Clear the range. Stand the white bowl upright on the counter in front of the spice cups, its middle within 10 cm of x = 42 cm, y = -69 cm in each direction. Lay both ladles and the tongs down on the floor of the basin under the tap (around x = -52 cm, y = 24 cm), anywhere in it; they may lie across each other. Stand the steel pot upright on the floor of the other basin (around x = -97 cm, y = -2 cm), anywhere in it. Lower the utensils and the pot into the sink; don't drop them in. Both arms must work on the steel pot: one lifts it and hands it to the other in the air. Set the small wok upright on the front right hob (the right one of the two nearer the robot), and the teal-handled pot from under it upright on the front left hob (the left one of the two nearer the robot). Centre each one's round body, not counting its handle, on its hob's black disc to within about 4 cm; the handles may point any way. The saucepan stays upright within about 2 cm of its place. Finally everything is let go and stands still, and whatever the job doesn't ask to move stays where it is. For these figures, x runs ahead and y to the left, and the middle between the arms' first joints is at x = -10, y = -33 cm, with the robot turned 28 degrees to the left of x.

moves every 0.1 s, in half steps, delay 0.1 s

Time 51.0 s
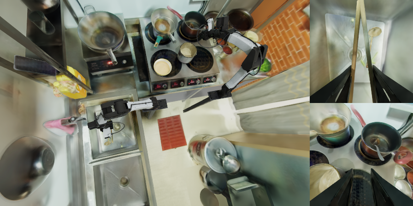C575 R617693454466568565585494552040 L426778259502596471405492469045

R529508532494522503500 L533520501500498486490
R525508528494520503500 L531520501500498486490
R526506534497520505500 L529520502500498488490
R527508532496520503500 L520514501499498492490
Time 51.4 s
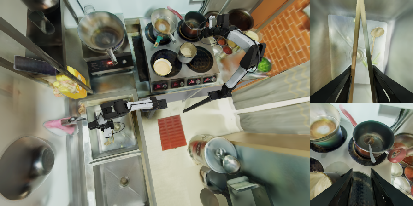C575 R621693459471569567590496543040 L428779259505596471405496469045

R524510525496518503500 L510504498
R520508521498514502500
R517508520498514502500
R520508521498514502500
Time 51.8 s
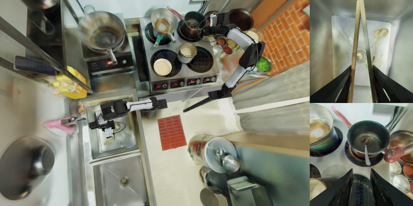C575 R623694462475569568593497537040 L430780259508595471405498469045

R520506523498514502500
R517506518498512500500
R514506512498508500500
R509508509498506500500
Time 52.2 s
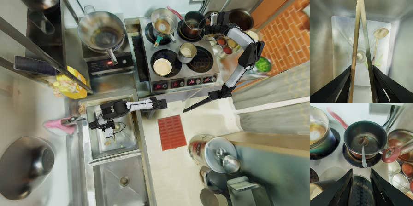C575 R624694465477570568594498533040 L430780259508595471405498468045

R509508507
R507508507
R507506507
R507506507 L496498499
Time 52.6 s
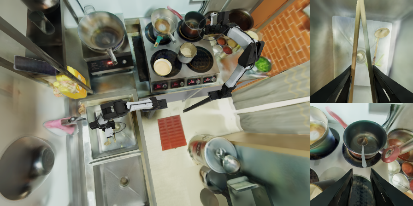C575 R625694465478570568595498533040 L430781259509595471405499468045

R505504505 L496498499
R503500504 L496498499
R500496502 L496498499
L496498499
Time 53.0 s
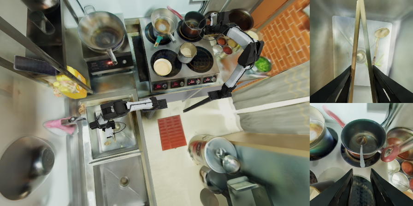C575 R626695466479570568595499531040 L430781259508595471405499468045

L496498499
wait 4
R496510513 L496528501
R494522525 L496558499
R490536536502498500500 L496586501
R494534527 L504580501
R495526521 L507582503
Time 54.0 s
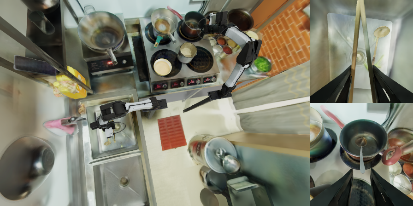C575 R625699469479570568595499531040 L429787259508595471405498468045

R493514521 L498580500
R492510524 L489594498
R493510519 L498576500
R492518515 L505580503
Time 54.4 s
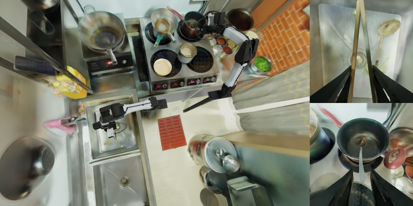C575 R624702473479570568595499531040 L429801259508595471405498468045

R492518515 L502576502
R492518515 L496580499
R494516513 L505576503
R495510509 L511564504
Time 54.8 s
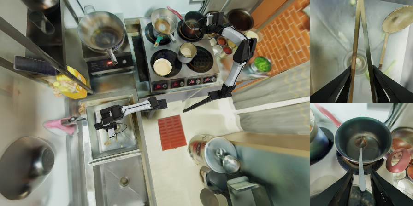C575 R623704475479570568595499531040 L428811259507595470405497468045

R497506505 L509554505
R496502503 L507546503
R498504500 L507542503
R498504500 L511536504
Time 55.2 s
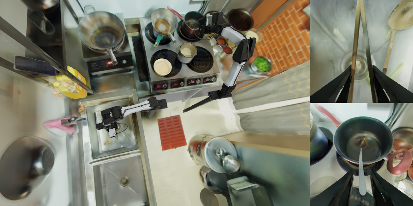C575 R623704475479570568595499531040 L428816258507595470405497468045

R498504500 L513534506
R498504500 L513534506
R498506500 L513536504
R500504500 L513538506
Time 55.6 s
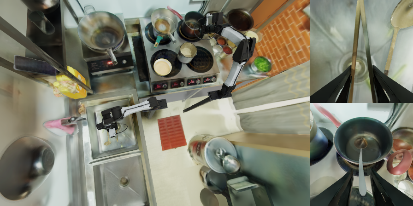C575 R623704476479570569595498531040 L427819258506595470405496468045

R500504500 L515532506
L515526506
L515520506
L513520506
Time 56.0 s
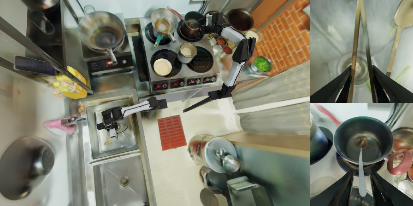C575 R623705476479570569595498531040 L428820258507595470405497468045

L513520506
L513518506
L511510504
L502504502
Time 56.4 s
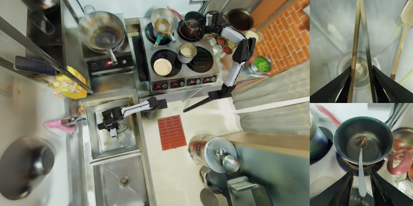C575 R623705476479570569595498531040 L429823259508595471405498468045

hold
hold
hold
hold
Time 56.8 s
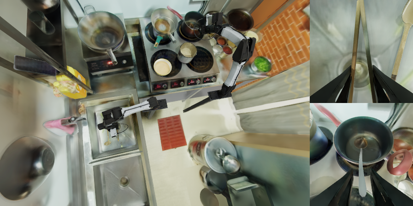C575 R623705476479570568595498531040 L429823259508595471405498468045

hold
R500500500500500500460 L502500502502500500525
R500500500500500500460 L502500502502500500525
R500500500500500500484 L502500502502500500522
R502502500500500498490
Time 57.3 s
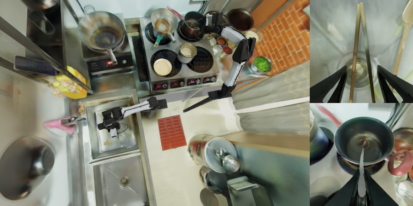C575 R623705476478570568595499532011 L429823259508595471405498468068

R502502500500500498490
R502502500500500498490
R505474491 L503464504
R507448483 L503430504
R511418470 L510390498502498502500
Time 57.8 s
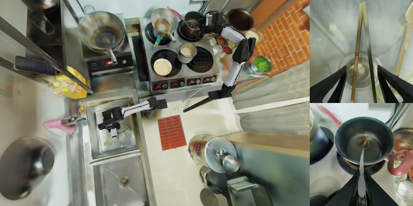C575 R623704475478570568595498532011 L432823260510595472405500468068

R514392461 L492358485500496510500
R520360444 L499346482501494518481
R522332434507500503490 L519354489505492521481
R518360447509500503490 L515404496505496517490
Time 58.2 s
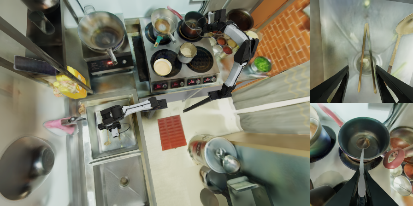C575 R624696471479573565595498532011 L438804260511596474406501465055

R513364443509498503490 L517414518507502517500
R512376433 L518410538507510521500
R494374422504490497490 L534388559509514521500
R474358413507482495490 L522374559510518527500
